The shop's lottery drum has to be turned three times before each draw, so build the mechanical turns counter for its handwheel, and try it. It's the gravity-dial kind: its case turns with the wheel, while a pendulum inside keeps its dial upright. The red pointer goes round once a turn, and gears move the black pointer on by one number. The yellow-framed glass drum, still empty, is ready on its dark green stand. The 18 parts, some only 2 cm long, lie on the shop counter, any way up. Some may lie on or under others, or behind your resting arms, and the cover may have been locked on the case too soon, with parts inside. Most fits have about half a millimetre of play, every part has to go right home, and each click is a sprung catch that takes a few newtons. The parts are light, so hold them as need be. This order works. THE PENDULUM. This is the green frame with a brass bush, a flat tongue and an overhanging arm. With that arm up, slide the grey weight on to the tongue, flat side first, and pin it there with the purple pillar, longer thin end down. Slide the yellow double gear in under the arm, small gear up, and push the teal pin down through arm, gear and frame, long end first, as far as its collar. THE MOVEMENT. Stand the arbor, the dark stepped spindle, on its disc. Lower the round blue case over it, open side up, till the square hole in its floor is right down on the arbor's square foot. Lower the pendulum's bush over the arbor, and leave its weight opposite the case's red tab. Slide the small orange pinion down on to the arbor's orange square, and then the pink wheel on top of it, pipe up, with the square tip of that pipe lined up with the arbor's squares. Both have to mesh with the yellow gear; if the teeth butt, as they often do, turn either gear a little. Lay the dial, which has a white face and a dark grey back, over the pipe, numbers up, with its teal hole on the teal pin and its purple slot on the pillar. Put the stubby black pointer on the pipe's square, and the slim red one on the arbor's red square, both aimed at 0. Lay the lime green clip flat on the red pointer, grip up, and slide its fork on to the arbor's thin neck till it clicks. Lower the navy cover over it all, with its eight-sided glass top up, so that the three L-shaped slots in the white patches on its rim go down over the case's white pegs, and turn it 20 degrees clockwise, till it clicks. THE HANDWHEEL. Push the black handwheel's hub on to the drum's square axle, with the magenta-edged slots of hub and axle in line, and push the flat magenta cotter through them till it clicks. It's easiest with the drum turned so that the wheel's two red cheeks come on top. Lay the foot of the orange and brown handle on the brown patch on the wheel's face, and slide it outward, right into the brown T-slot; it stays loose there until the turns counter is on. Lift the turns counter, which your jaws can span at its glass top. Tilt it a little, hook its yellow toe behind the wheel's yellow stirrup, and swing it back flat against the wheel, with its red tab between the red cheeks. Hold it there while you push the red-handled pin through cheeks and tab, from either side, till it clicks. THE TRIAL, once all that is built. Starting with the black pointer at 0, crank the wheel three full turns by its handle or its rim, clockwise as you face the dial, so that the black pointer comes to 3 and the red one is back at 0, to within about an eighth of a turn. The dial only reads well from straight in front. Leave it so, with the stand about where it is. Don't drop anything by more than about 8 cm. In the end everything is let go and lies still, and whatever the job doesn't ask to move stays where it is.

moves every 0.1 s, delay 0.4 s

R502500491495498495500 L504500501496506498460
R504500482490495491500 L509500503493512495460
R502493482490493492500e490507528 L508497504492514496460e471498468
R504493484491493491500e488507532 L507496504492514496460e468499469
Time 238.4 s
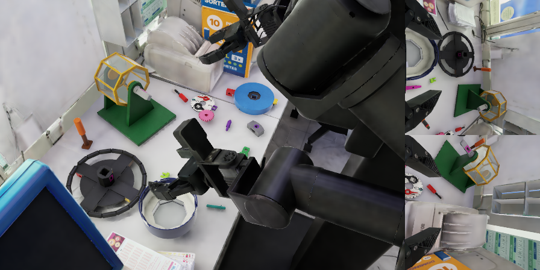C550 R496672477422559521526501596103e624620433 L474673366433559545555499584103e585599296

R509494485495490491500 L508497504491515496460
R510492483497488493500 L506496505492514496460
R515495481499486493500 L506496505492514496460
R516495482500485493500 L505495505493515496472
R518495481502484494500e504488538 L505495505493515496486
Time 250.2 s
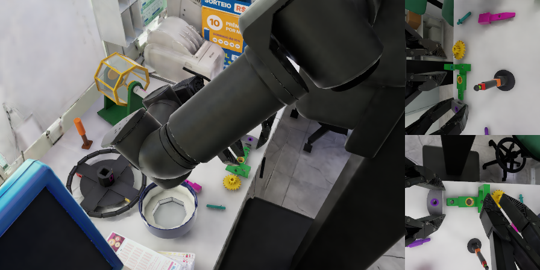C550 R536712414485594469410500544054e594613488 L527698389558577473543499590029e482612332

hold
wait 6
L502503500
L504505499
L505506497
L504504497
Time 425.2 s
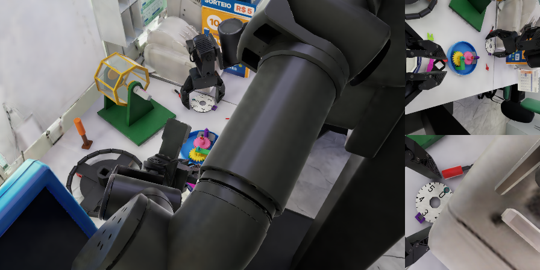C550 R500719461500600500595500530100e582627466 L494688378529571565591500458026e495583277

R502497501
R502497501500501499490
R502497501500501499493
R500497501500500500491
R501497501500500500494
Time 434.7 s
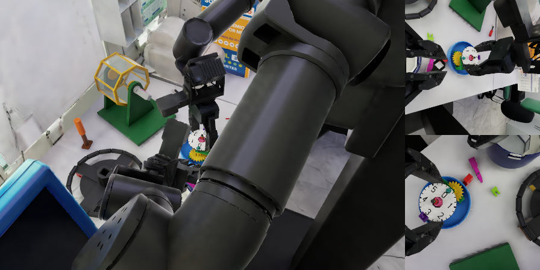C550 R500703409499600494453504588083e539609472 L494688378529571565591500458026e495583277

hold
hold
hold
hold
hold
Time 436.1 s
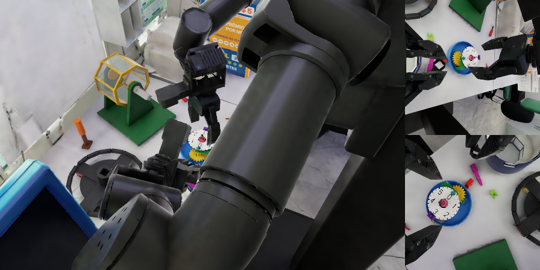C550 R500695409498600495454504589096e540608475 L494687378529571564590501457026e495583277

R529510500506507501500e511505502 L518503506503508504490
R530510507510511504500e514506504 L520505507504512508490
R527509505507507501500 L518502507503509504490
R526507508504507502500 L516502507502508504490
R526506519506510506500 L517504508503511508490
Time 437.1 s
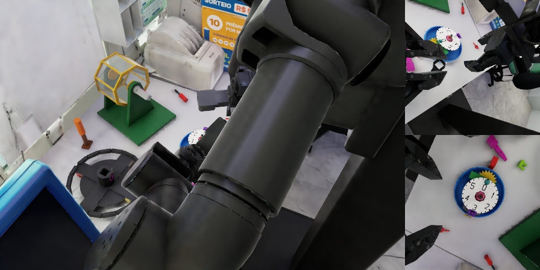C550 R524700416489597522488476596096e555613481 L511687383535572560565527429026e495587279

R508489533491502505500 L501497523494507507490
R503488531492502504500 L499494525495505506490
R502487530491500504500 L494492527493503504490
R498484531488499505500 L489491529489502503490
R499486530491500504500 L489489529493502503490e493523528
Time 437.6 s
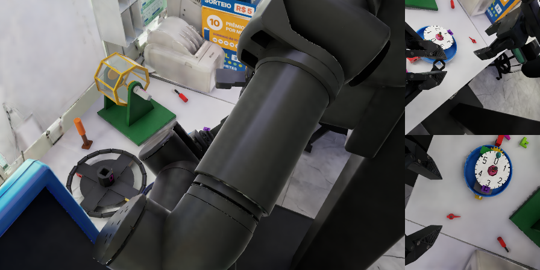C550 R530698430481597517499483598096e567604495 L513689388532580551551531419026e493592283

R497492518497501503500 L486488530492500501490e492523534
R499498505 L485491525488498499490
L486490526492499500490
L487494522493500500490
L488498517492499500490
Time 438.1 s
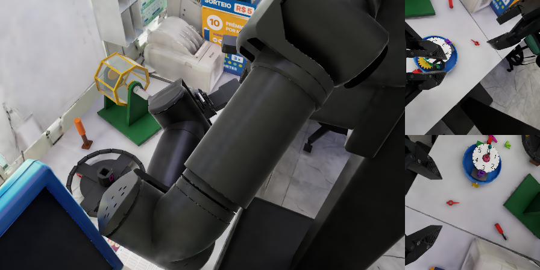C550 R530692443474597499499500600096e584587508 L509686399529589534545518413026e489602295

L490499516494499500490
L495499510497500500490
L497503505
L499507502
L500509501
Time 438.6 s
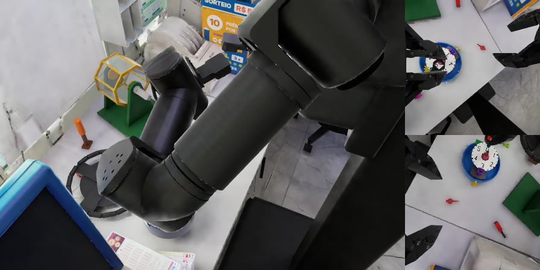C550 R530691444474596499499500600096e585586508 L502684408530594518548502412026e484608311

L502508500
L502508500
L501508501
L501507500
L501504500
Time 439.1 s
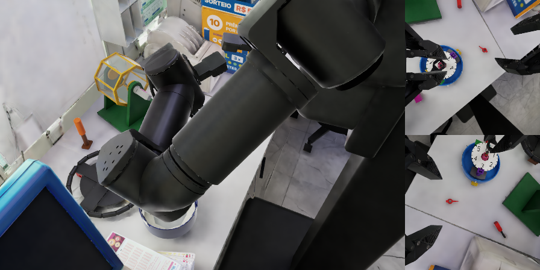C550 R530691444474596499499501600096e585586508 L501686410530594517548501412026e483609315

hold
hold
hold
hold
hold
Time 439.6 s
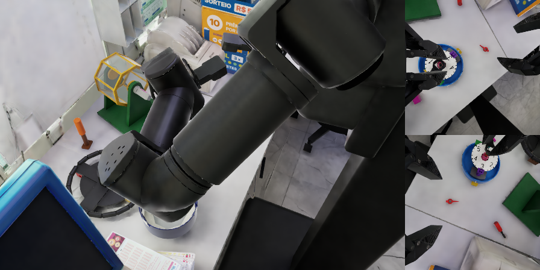C550 R530691444474596499499501600096e585586508 L501689409530594517548501412026e483609315

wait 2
L501500500499499500490
hold
L502503501
L501506500
L500505500
L500505500
L500506500
L500505499
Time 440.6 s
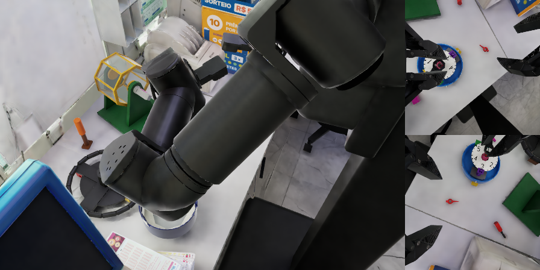C550 R530691444474596499499501600096e585586508 L501690410530594516548500412026e484610316

L499505500
L499506500
L500505500
L500503500
hold
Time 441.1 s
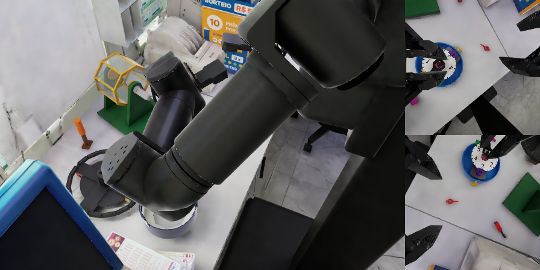C550 R530691444474596499499501600096e585586508 L501692410530594516548500412026e484611316

hold
hold
hold
L499501499
L499503499
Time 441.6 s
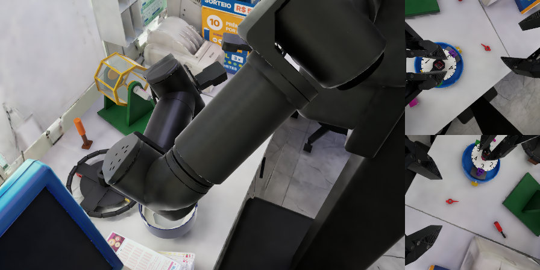C550 R530691444474596499499501600096e585586508 L501694410530594516548500412026e484611317

L499506499
L500507499
L501507500
L501504500
hold
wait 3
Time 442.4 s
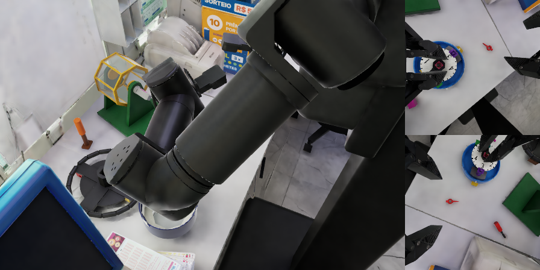C550 R530691444474596499499501600096e585586508 L501696410530594516548500412026e485611317

R510488502501494498500 L500501500500500500514
R519477504501489496500 L500501500500500500513
R514477506501490498500 L500501500500500500510
R513476506501490498500
R518473506501488497500
R512476505501490499500
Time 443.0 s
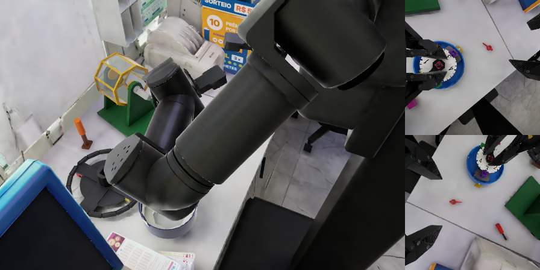C550 R534689444476597498493500600096e586584509 L501697410530594516548500412031e485612317

R515473506501489498500 L495486498
R523467506501485496500 L491472496
R520466508502486498500 L494476504500502502494
R517469507502487498500 L502486512500505503494
R513477505501490498500 L509492513500506502495
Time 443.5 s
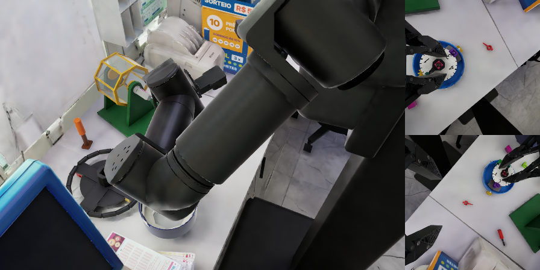C550 R544677446483598495473500596096e593574511 L502696409530594516548499412038e485611317

R509479506501491499500 L514499518500508502500
R514478505501490498500 L519506524500510503500
R514477506502490499500 L523508528500511503500
R507485504502494500500 L515504518499507502500
R500494502 L515504519499507502500
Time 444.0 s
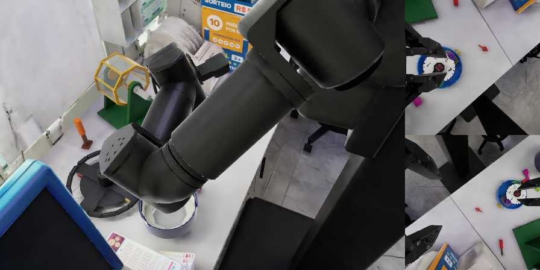C550 R555663448491599494451501587096e600566511 L502689413528595513542500409033e482610321

R498498502 L517508524499510504500
L524508528500512504500
L515504518500507502500e508505523
L514505518499507502500
L518508522499509503500
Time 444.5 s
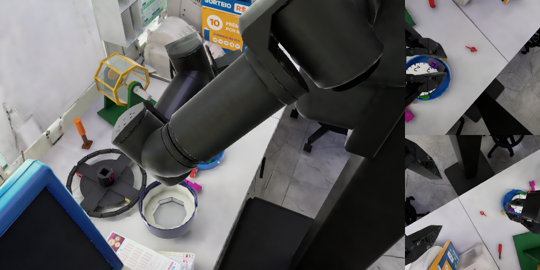C550 R560656450494600495442500582096e603563511 L511693423525597508528501404032e483613335

L522507525500510503500
L515505518500507502500
L510507513500505502500
L507510510500504501500
L507509508499503501500
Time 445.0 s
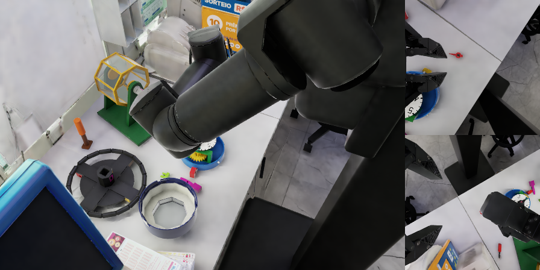C550 R559656450493600495442500581096e603563511 L520696435521598503511501401032e487615350

L506508506
L506506505500502501500
L505506503
L504505503500502500500
L504505503
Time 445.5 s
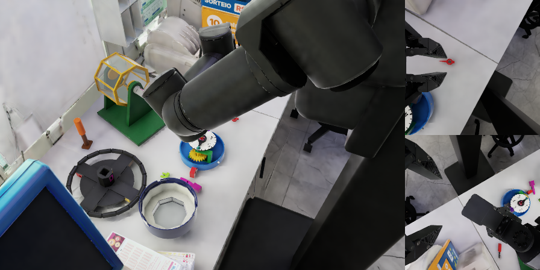C550 R559656450493600495442500581096e603563511 L525701441518598501504501400032e491615359

L504505504500501501500e508504504
L504504502e508504503
L504501501
hold
hold
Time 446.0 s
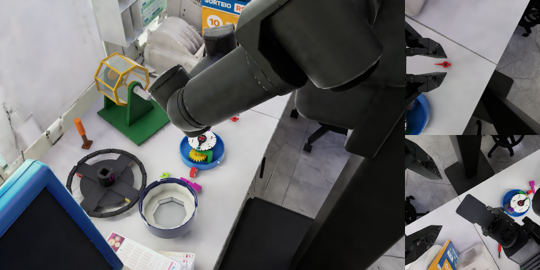C550 R559656450493600495442500581096e603563511 L526703443517599501500501400032e493615362

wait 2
L500502500
L501506500
L502507500
L502506499
L502506499
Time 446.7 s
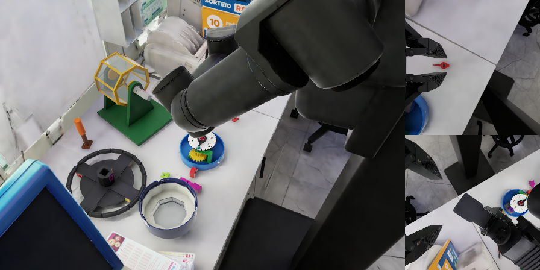C550 R559656450493600495442500581096e603563511 L527704443517599501500501400032e495616363

L502507499
L503508499
L502506499
L502506499
L502507499
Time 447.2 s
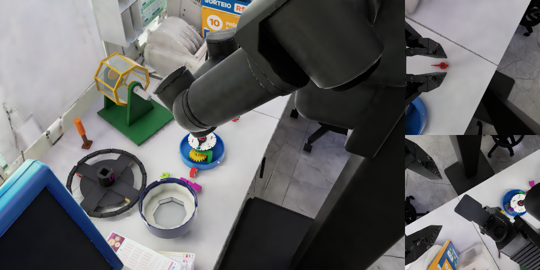C550 R559656450493600495442500581096e603563511 L527707443517599501500501400032e496617363

L503508499
L502506499e508505500
L502503499499501499477e507504499
L503502499499500499477
L501500501500499500483
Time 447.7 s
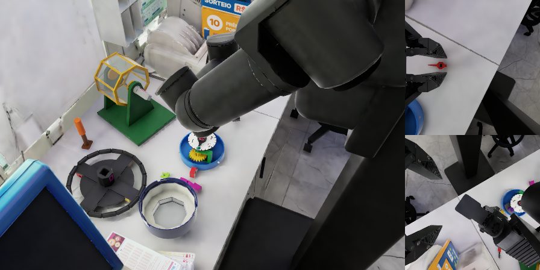C550 R559656450493600495442500581096e603563511 L528710443517599501500501400032e497617364

L501500500500500500492
L500500500500500500492
L500500500500500500492
hold
hold
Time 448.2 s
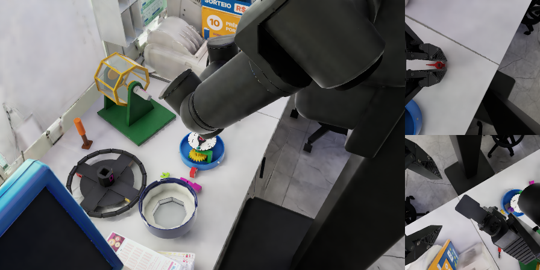C550 R559656450493600495442500581096e603563511 L528711443517599500500500400017e499619363

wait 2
L498481498500498500490
L496463496500495500490
L491467493501490501490
L486479488500485501490
L486487482500482501490
L486489482500482501490
L488491480499482500490
L487491481500481500490
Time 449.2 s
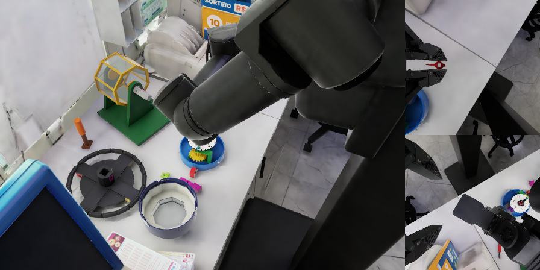C550 R559656450493600495442500581096e603563511 L527701442516599501508500400017e496618359

L487491481500481500490
L487491481500481500490
L487490482501481500490
L487490481501481500490
L487491481500482499490
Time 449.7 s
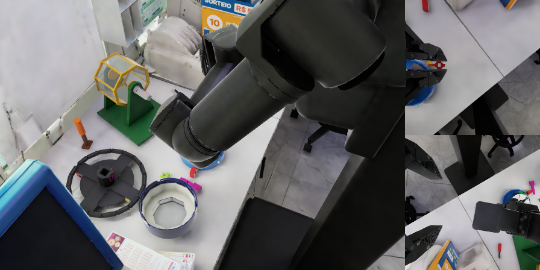C550 R559656450493600495442500581096e603563511 L518695432512599506545500411017e495621347

L487491482500482499490
L485490482501481500490
L486490482501481499490
L486490482501481499490
L486491484501483499490
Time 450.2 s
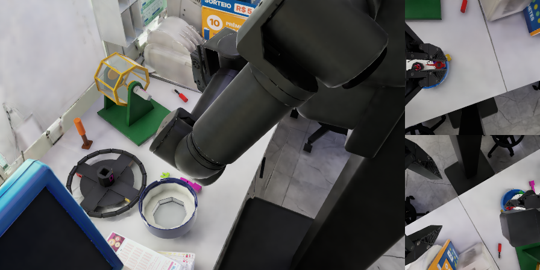C550 R559656450493600495442500581096e603563511 L510689422509599511573500432017e496623339

L492495490501490499490
L495501489500490499490
L493502488500489499490
L498504491500492498490
L500506495500496499490
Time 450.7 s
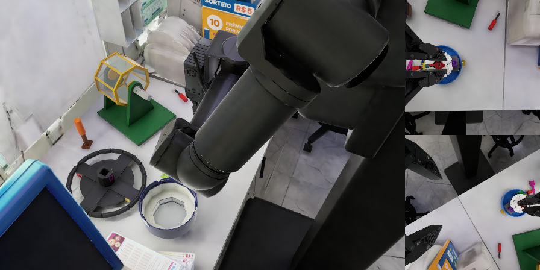C550 R559656450493600495442500581096e603563511 L503684414506599515591501459017e498624333

L500508497
L501509498e522508496
L500508499e524509496
L505510498
L502508499
